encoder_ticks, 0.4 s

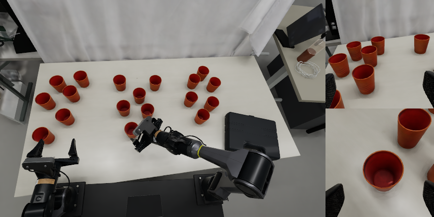R joints 48 90 -41 6 2 -5, 239 5 127, 43 55 -72, 78 -62 0, 91. L joints 0 -1 0 4 18 2, 180 305 201, 98 2 -21, 1 -100 -9, 100. Camera -1 2 865, 43 -13 -90, -7 -99 11
2598,3076,1583,2114,2069,1988,91,2049,2038,2047,2092,2251,2067,100

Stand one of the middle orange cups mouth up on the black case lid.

2599,3173,1545,2102,2008,2002,90,2049,2038,2047,2092,2251,2067,100
